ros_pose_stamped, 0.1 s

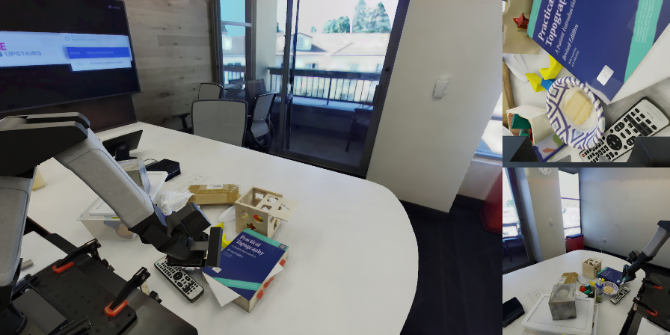R 346 -108 120, 57 12 -82, -74 -36 -57, 31. Camera -14 -529 654, 79 43 -44, 48 -88 0
pose: {position: {x: 0.3458, y: -0.1078, z: 0.1197}, orientation: {x: -0.797, y: 0.522, z: -0.215, w: 0.215}}
gripper: {position: 0.0314}

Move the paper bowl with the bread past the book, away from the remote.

pose: {position: {x: 0.3477, y: -0.1031, z: 0.0958}, orientation: {x: -0.792, y: 0.536, z: -0.182, w: 0.228}}
